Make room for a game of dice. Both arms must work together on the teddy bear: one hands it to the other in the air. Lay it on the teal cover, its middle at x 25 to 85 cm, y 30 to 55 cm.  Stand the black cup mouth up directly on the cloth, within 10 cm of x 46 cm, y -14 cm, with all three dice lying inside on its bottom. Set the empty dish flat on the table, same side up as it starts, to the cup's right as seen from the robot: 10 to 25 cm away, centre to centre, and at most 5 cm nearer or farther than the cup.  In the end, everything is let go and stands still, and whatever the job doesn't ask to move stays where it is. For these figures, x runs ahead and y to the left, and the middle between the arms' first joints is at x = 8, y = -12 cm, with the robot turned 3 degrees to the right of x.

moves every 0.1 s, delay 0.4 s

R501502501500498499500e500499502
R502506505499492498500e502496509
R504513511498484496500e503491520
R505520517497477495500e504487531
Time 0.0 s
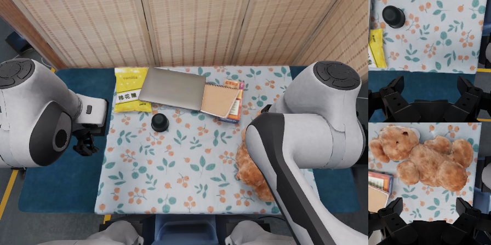C568 R558652294500600498498498400085e559565178 L431649295499600500501500400085e435565177

R507524521496472494500e505486538
R506527521494468493500e504487542
R505530522493465493500e503489546
R502532522493464494500e501491546
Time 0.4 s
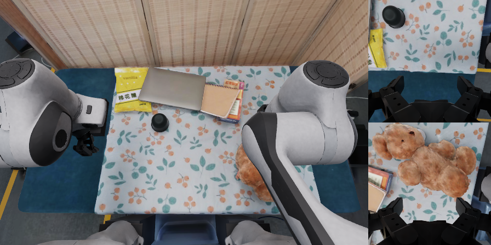C568 R559656296504600496515496401085e559563182 L431649295499600500501500400085e435565177

R502531521493465495500e500494544
R500529518492468496500e499497540
R499526515493473496500e498499535
R499520511495480497500e498500527
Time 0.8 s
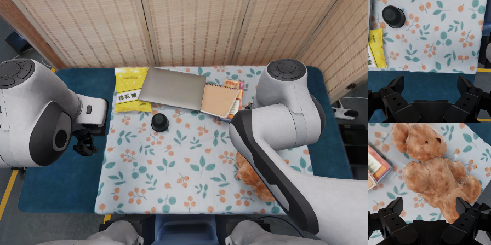C568 R561667304517598493559484421085e560559199 L431649295499600500501500400085e435565177

R499512506497488499500e499500514
R500503503499496500500e500500505
R501500502
hold
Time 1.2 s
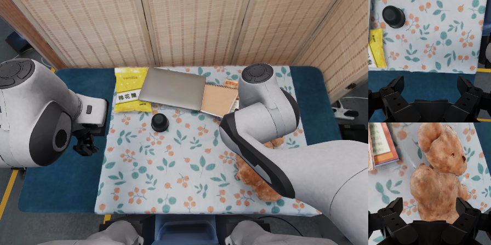C568 R561679310526596492585473456085e560557214 L431649295499600500501500400085e435565177

hold
hold
R503513499
R506526499
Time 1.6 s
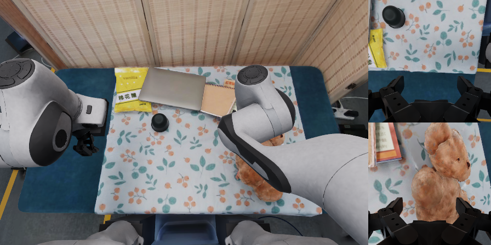C568 R561681311527596492588472462085e559557217 L431649295499600500501500400085e435565177

R509536498
R509532500
R506517500500499500500
R504513500
R504513499
R505517499
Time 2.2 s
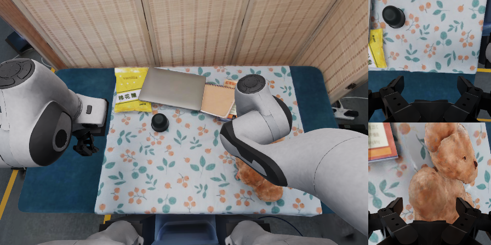C568 R563691310527596492588472462085e559558223 L431649295499600500501500400085e435565177

R505515500
R503507501
R502506500
R502506500
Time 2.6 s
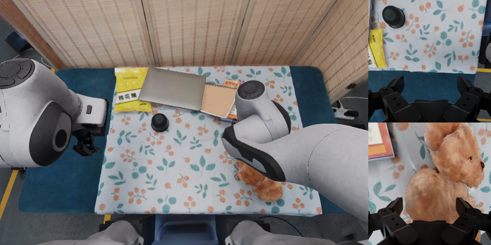C568 R565697310527596492588472463085e559558228 L431649295499600500501500400085e435565177

R503508500
R503508500
R502505500
R501504500
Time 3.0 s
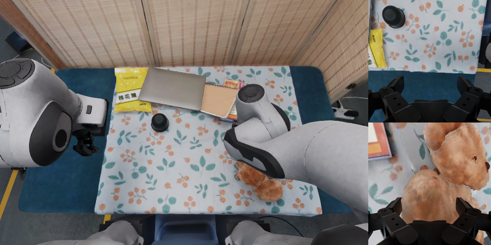C568 R566701310527596492588472463085e559559231 L431649295499600500501500400085e435565177

R502503500
R502503500500500500460
R501502500500500500460
R500501501500500500460
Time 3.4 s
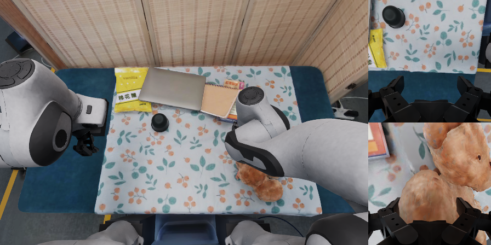C568 R567703310527596492588472463085e559560233 L431649295499600500501500400085e435565177

R500500501500500500460
R499501501501500500460
R499501500501500500460
R498502500501500501460
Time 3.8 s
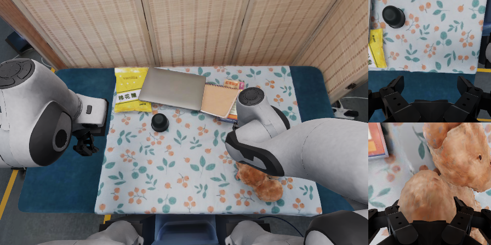C568 R567704309527596492588472463066e559560234 L431649295499600500501500400085e435565177

R498501500500500501460
R498501500500500501460
R498501500
R498501500
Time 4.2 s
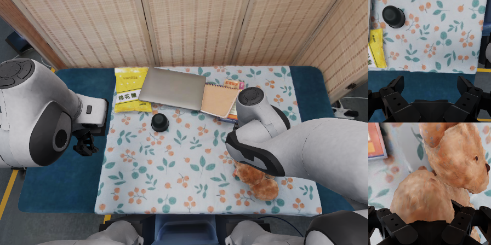C568 R568704310528596492588471463048e559560234 L431649295499600500501500400085e435565177

R498501500
R498501500
R498501500
R498501500
R498492500
R498482500
R498470500 L503499503497494495500
R499464498500500500460 L506497506494489489500
R499463498500500500460 L506495509492487486500
R500464499499500500460 L505495509493487487500
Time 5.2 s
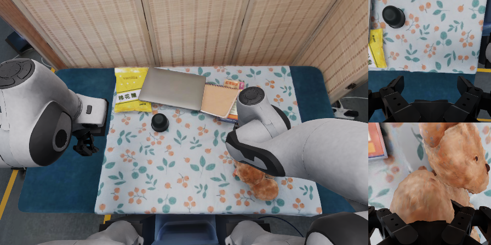C568 R568702310528596492588472463047e559559232 L431649295499600500501500400085e435565178

R495465501499500500460 L507495507493487487500
R491465503499501500460 L508495507493487487500
R485468505499503500490 L507495509493487487500
R482470506499504499490 L507495509493487487500
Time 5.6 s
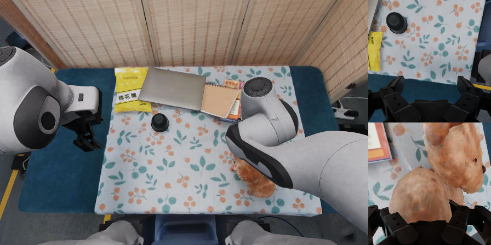C568 R567689310527596493588472462040e560557221 L433648298514599494516491402085e434562184

R478474508499504499490 L507496507493487487500
R476475509499504500490 L506495508493487487500
R476476509499505500490 L507495509493487487500
R478476510499505500490 L506495509493487487500
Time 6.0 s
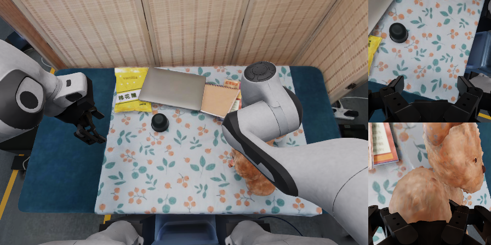C568 R563676312527596492587473460040e560557214 L436647301534593489532477408085e432560192

R476477510499504499490 L506495508493487487500
R476476510499504500490 L506495508494487487500
R476477510499504500490 L507495508494487487500
R475478510499505500490 L507496508493487487500
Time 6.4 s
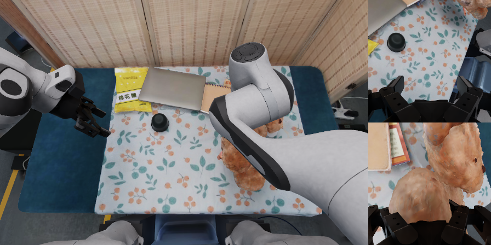C568 R553667316526596491585473454040e559557215 L439645304553584489544462419085e431558198

R475482510499510499490 L507496508493487487500
R474485510499514499490 L506496509494487487500
R475488511499517500490 L506495508494487487500
R474488511499518500490 L506496508493487487500
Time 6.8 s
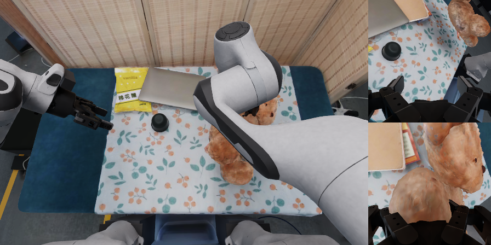C568 R543658320525596489582473449040e557557218 L442643307569572493550446432085e429558202

R474489510499519500490 L507496508493487487500
R473490510499519500490 L506496509494487487500
R473492510499517500490 L506495508494487487500
R472492511499516500490 L506496509493487487500
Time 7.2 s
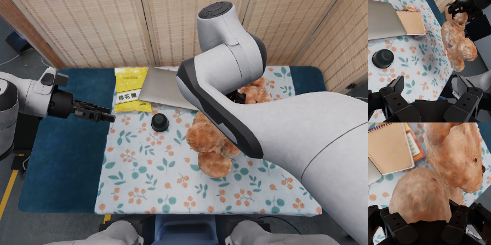C568 R532653325522596484569473433040e554558226 L444641310582557501550431448085e428558205

R472493511499513500490 L506497508494488488500
R476493509499510500490 L505498507495489490500
R482494507499508500490 L503497506496491492500
R490496503499504500490 L502497503498495496500
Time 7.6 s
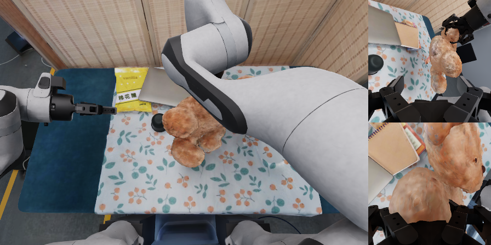C568 R521650329517596478549473417040e552560234 L447639314590542513544417464085e428558206

R492497503499503500490
R491497503499504499490
R489496504499504500490
R491496502
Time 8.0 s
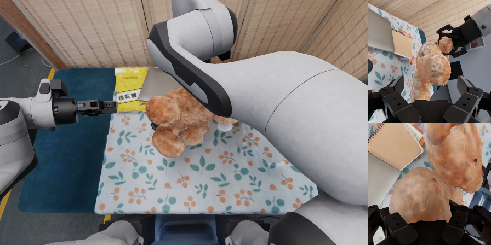C568 R512649333514596476537473411039e549563241 L448638316592531523536410476085e427558205

R494496501499502500490
R495496501500503500490
R493496502500503500490
R494497502
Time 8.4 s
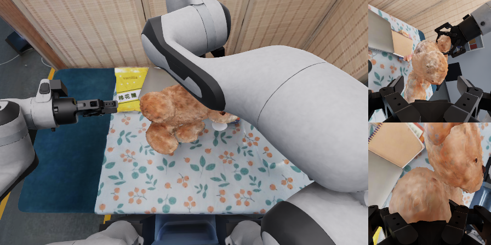C568 R508649335513596475532472410039e548564244 L448638316592530524536410476085e428558205

R496497501
R499498499
R501497499
R501497499
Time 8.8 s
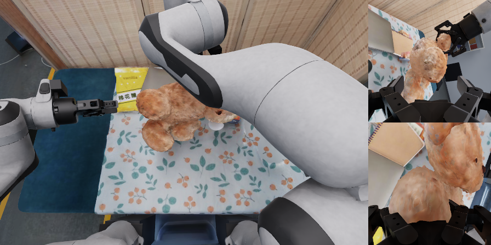C568 R505648336512596475529473408039e547565245 L448638316592531524536410476085e428558205

R501497499
R501497499
R501498499
hold
hold
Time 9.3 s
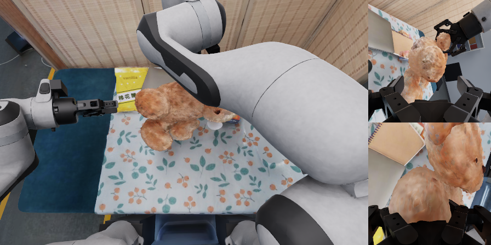C568 R505648336512596475529472408039e547565246 L448638316592531524536410476085e428558205

L511503502500500501500
L522505504499500503500
L530507506499500504500
L527507507499500504500
L524508506
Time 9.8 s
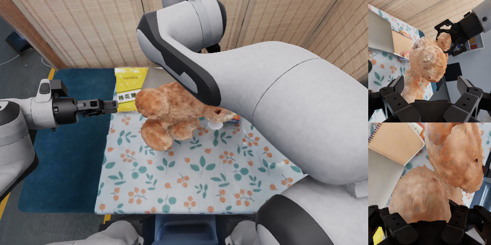C568 R505648336512596474529472408039e547565246 L449638316592531524536410476085e428558205

L524508506
L516506505
L512505505
L511504504
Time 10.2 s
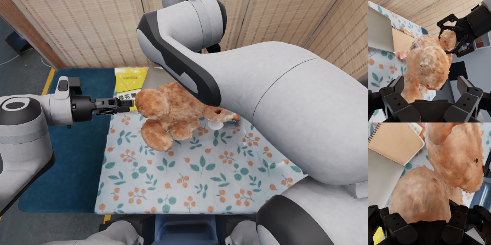C568 R505648336512596474529472408039e547565246 L460641318591536523541412477085e429558204

L514506505
L511506504
L504503503
L504501502
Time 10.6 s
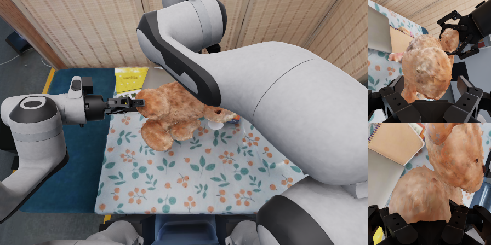C568 R505648336512596474529472408039e547565246 L466643320590536523541411478085e430558205

L506502503
L508503503
L507504503
L504503502
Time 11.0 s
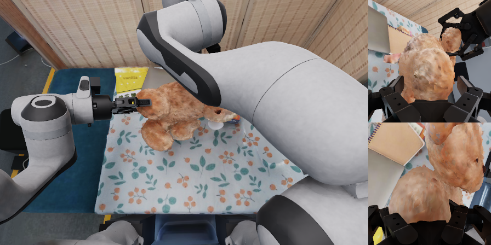C568 R505648336512596474529472408039e547565246 L470645321590536523541411478085e430557207

L503502502
L502501502
L502501502500500500460
L501501502500500500460
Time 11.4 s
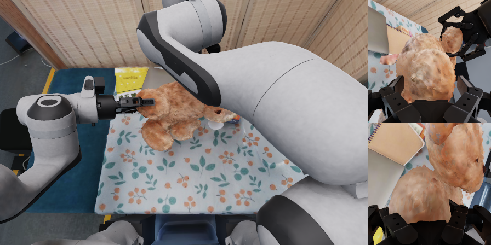C568 R505648336512596474529472408039e547565246 L473646321590536523541412478085e430557208

L501501501500500500460
R498500499 L502499501501500500460
R496500499 L502499501501500500460
R496500499 L502499501500500499460
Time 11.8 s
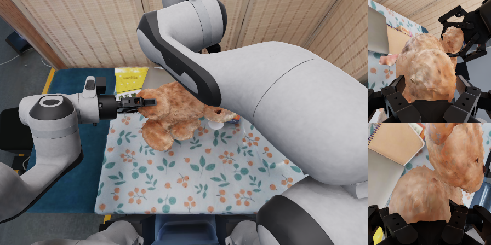C568 R505648336512596474529472408039e547565246 L473646322590537523541412478076e430557208

R497500498 L503500500500500499460
R497500498 L503500500500500499460
R496500499 L503500501500500500460
R496499499 L502499501
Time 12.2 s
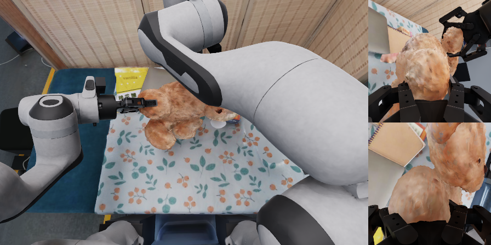C568 R506648336512596475529472408038e547565246 L473646322590537523542412478048e430557208

R496499499 L502499501
R496500499 L502499501
R496500499 L502500501
R496500499 L502500501
R497500499 L502500501
R496499499499501500540 L503500501
R496499499499501500540 L503500501
R496498499499501500540 L502500501
R498499500500500500538
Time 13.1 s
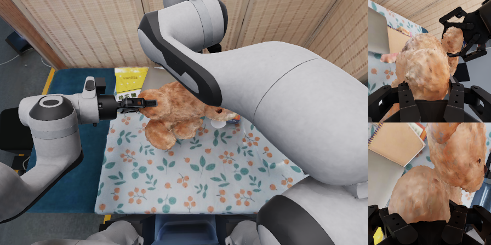C568 R506648336512596475529472408037e547565246 L473646322590536524541412478048e430557208

R501500501500500500529
R504501501500501500519 L498498502
R502486505500501500510 L498499501
R500472509
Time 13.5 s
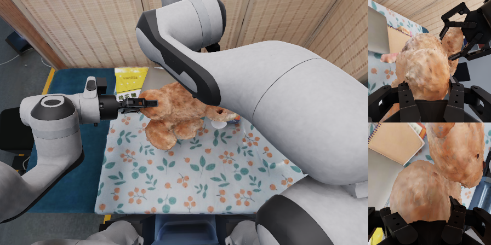C568 R504647336512596474529472408061e547565246 L474647322590537523542412478048e430557208

R497461511
R496463511
R499470508499500501500 L486503497499497500490
R502472505499501503500 L472505494498495500490
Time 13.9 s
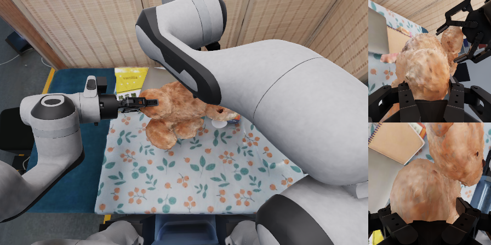C568 R504644337511596474528472408085e547565246 L474646322590536523541412478048e430557208

R503484501499503511500 L464505491498494500490
R503494499500504517500 L467503490498494500490
R505501497500505520500 L470504492498494500490
R505501495500505519500 L468505492498494500490
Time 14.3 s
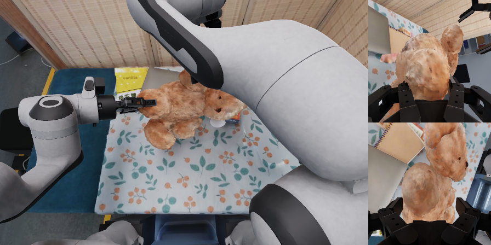C568 R502630340509596474528472408085e546567249 L470647322589537526542411480048e430557207

R503500495500505519500 L467505492497494500490
R504500496500505519500 L468504492497494499490
R505501495500505520500 L469503492498494500490
R505501495500505520500 L468504492498494500490
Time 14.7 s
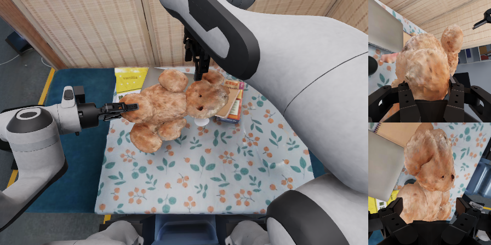C568 R504627340485595473528478407085e551564244 L456649319587537533544411487048e429558203

R505502495500506519500 L468504491498494500490
R504502495500505519500 L468504492498494500490
R503502496500505519500 L469505492498494500490
R503503496500505519500 L468505493498494500490
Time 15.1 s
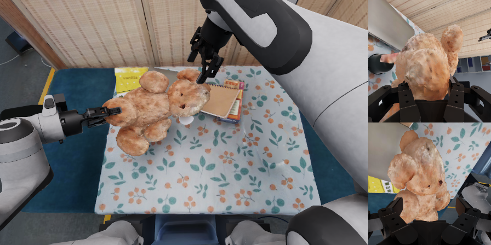C568 R505626338457587474527485405085e555561238 L442652317583538541544410495048e429558202

R506507494500506519500 L468505493498495499490
R507511492500505520500 L468504493497495499490
R508522492500505518500 L468504493497495500490
R508530493500505517500 L468504493498494500490
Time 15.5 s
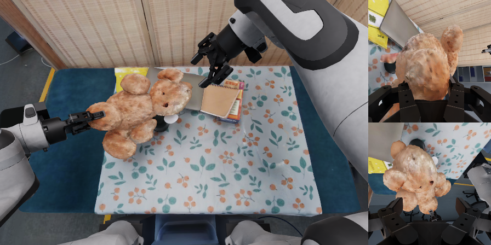C568 R506627336433571477523491403085e558560233 L428654314578540548544410502048e428558201

R506535494500504516500 L468505493498494500490
R506535494500504516500 L468506493498494500490
R507533494500504516500 L468505494498494500490
R507532494500505517500 L468504494498494499490
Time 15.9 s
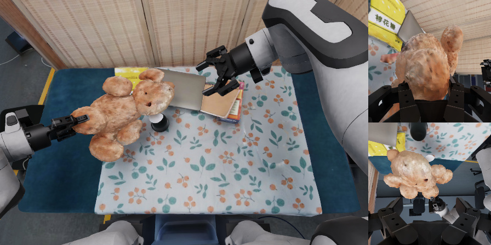C568 R509633333415550482517495402085e560560233 L414656311574541553544410509048e427558202

R508532494500505517500 L468504493497495499490
R508534495500504516500 L467504494497495500490
R507533495500504516500 L467504494498494500490
R507532495500504516500 L468505494498494500490
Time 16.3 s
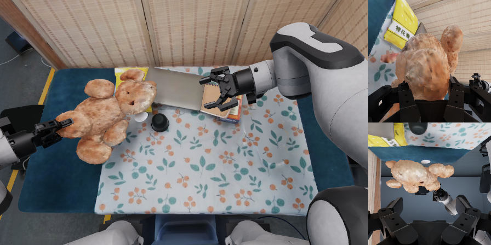C568 R511647330405529488512498401085e562562240 L400658309568543560542411516048e426558205

R505519497500503509500 L469505493498494499490
R503506500 L468504495498494500490
R499494502 L468505495498494500490
R499497501 L468506495498494500490
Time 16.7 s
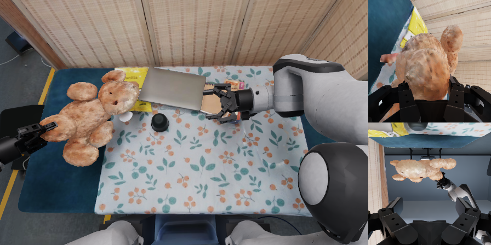C568 R514661328400505494506499400085e565567252 L386661306562545564540411524048e423558209

R501503499 L469509495498494499490
R501502499 L469510495498494499490
L471514496499495499490
L472516496499497500490
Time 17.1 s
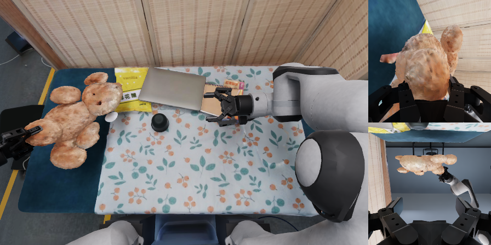C568 R515663328400500496504499400085e566570257 L372663303555548568538413531048e419559214

L473519497500498500490
L474520497500498500490
L476521497500497500490
L477523497499497500490
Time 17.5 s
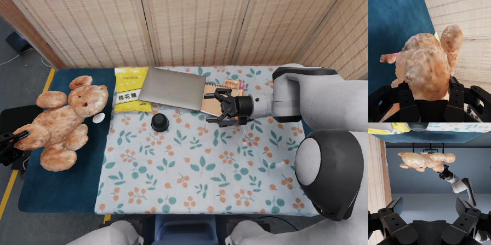C568 R515664327400500496504499400085e566571257 L360669301550549571534413537048e414560223

L479524498500497500490
L483523499500498499490
L490517500
L495512502
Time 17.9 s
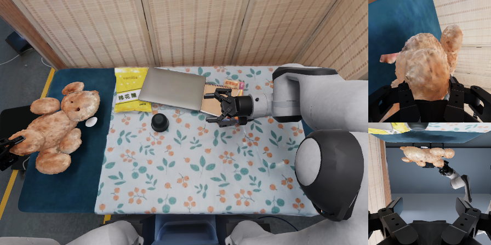C568 R515664327400500496504499400085e566570257 L349678299546551573533414539048e407565234

L497511501
L498515500
L499513501
L499508502
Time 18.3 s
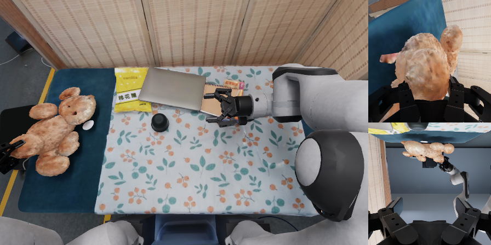C568 R515664327400500496504499400085e566570257 L343687298545551573531414541048e400571242

L499504501
L500504500
L500505501
L501507502
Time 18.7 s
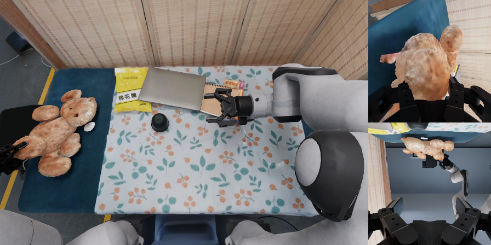C568 R515664327400500496504499400085e566570257 L342692298545551573531414541048e397574245

L501507501
L501503501
L500502500
L500502501
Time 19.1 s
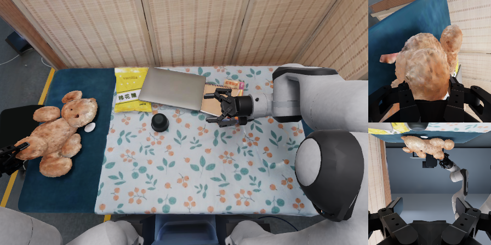C568 R515664327400500496504499400085e566570257 L342694298545551573531414541048e396575246

L500502501
L501502501
L501502500
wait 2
L500501500500500500537
L500501500500500500537
L500500499500500500537
L499499499500500501529
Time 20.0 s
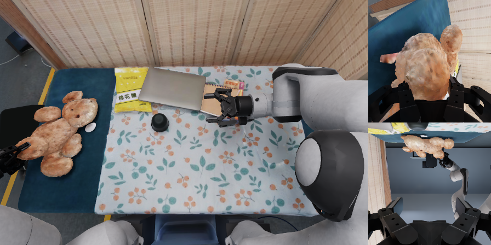C568 R515664327400500496504499400085e566570257 L342695298545551574531414540048e395576247

L498497498500500501520
L499496498500500500510
L493489488
L487482477
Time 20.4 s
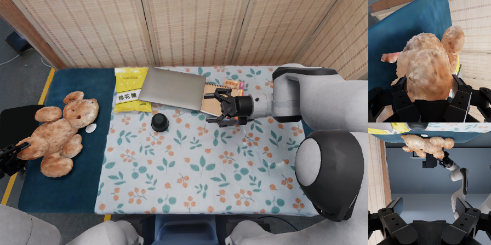C568 R515664327400500496504499400085e566570257 L342696298545551573531414541070e395576247

L485474471
L489472473
L503472486497504504500
L513469494495508508500
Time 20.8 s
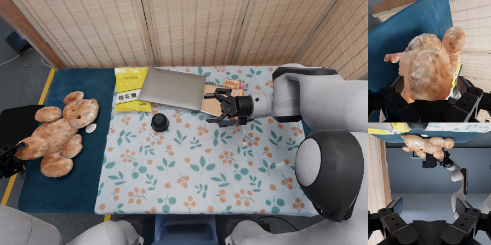C568 R515664327400500496504499400085e566570257 L340695296544552573532414541085e395575246

L523469502494509509500
L525472504494508508500
L527480504494507509500
L530481507494508509500
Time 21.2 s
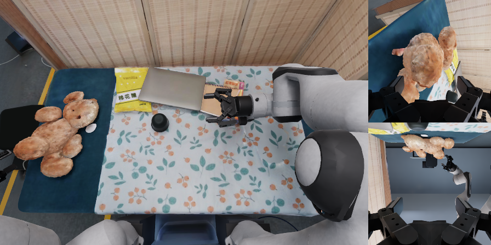C568 R515664327400500496504499400085e566570257 L337685287545555571536416541084e398571239

L534487508495507507500
L533492509495506506500
L533499510496504506500
L534501511496504506500
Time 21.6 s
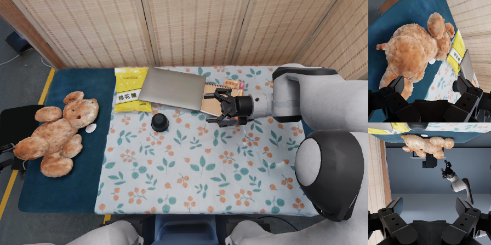C568 R515664327400500496504499400085e566570257 L347675290545566560552426542084e411562226

L534503510496505505500
L533503510496505505500
L532502511496505506500
L533503511497504506500
